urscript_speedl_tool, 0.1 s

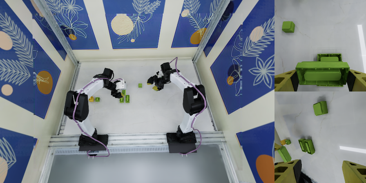R 94 843 543, -63 77 11, 73 64 -24, 54. L -117 850 497, 63 77 8, 2 9 -100, 63. Camera 965, -1 86 51, 100 1 0

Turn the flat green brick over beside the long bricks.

speedl(in_tool([0.078, 0.054, 0.009, -0.67, 0.17, 0.17]), a=5) # right
rq_move(107) # right
speedl(in_tool([-0.083, -0.011, 0.001, 0.00, -0.67, -0.02]), a=5) # left
rq_move(197) # left
